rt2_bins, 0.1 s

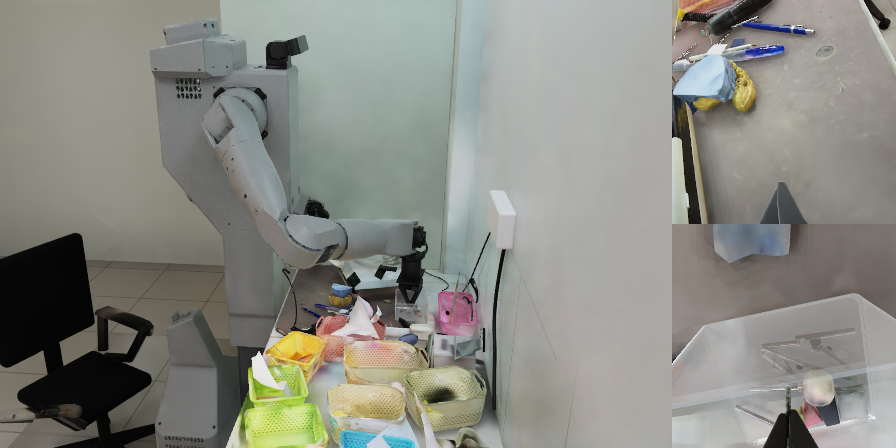R 500 -171 44, 1 1 -100, 19 98 1, 1. L 200 54 77, 13 -90 -42, -92 5 -38, 0. Camera 461 -1812 883, -10 93 -34, 99 11 0

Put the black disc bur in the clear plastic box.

0 128 128 128 128 127 128 216 128 128 128 128 128 128 255
